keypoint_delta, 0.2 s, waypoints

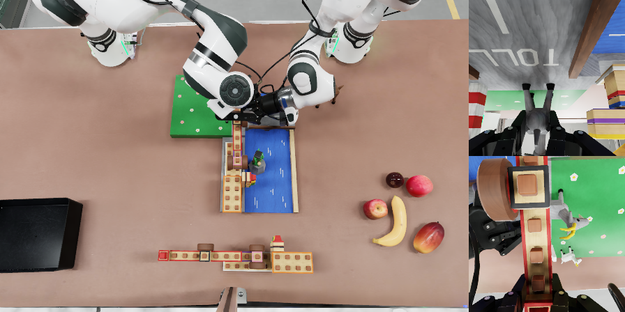R -6 825 534, 0 84 55, -100 -1 1, 32. L 2 963 515, -86 52 2, -3 -1 -100, 30. Camera 1047, -2 94 33, 100 2 0

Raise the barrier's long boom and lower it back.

R503499500470502497533503497 L485495501499499532497497472
